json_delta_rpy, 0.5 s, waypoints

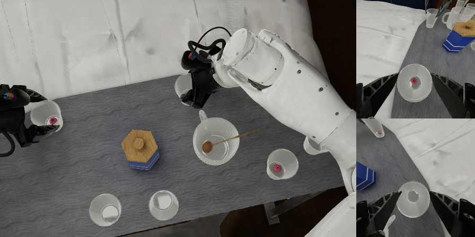R 462 -175 63, 26 44 -86, 87 -50 1, 68. L 465 160 61, 17 -62 -77, -97 -26 0, 69. Camera 73 -65 981, 33 -7 -94, -21 -98 0

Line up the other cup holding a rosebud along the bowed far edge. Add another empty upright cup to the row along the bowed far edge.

{"right": {"position": {"x": 0.2, "y": -0.3, "z": -3.2}, "grip": 1.00}, "left": {"position": {"x": -1.3, "y": 0.5, "z": -3.2}, "rotation": {"roll": 0.1, "pitch": 0.0, "yaw": 0.2}, "grip": 1.00}}
